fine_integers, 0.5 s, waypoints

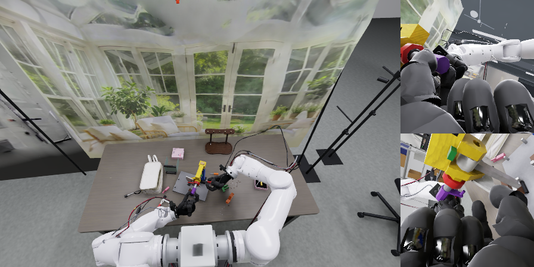R 396 -72 191, 38 78 -50, 91 -42 4, 19, tips -15 -136 204, -4 -156 196, -10 -118 108, 4 -116 106, 15 -113 97. L 324 24 212, 81 -31 50, -35 -94 -1, 16, tips -9 143 196, -1 155 181, -8 128 111, 4 125 96, 20 119 86. Camera -103 -8 1268, 65 -3 -76, -5 -100 -1
39571,-7203,19104,-19623,-12919,-11761,1937,-1458,-13632,20428,-403,-15610,19622,-977,-11763,10798,417,-11555,10645,1523,-11268,9661,32367,2382,21232,14052,-2686,24559,1592,-921,14333,19610,-134,15490,18112,-788,12843,11124,433,12488,9632,2028,11871,8621

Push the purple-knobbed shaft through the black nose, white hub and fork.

39578,-7197,19105,-19622,-12918,-11759,2139,-1450,-13632,20428,-382,-15566,19597,-969,-11758,10807,422,-11552,10652,1509,-11276,9642,32772,2198,21171,14065,-2688,24557,0,-962,14389,19591,-149,15534,18144,-801,12849,11108,433,12488,9632,2028,11871,8621
